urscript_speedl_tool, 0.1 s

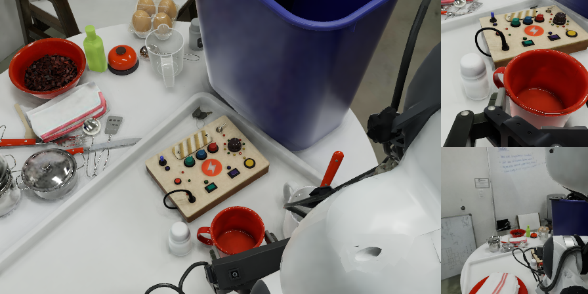R 33 844 390, -27 48 84, 95 0 30, 88. Camera 914, 0 82 57, 100 0 0

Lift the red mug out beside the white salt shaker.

speedl(in_tool([-0.003, -0.002, 0.032, 0.00, 0.00, 0.00]), a=5)
rq_move(0)
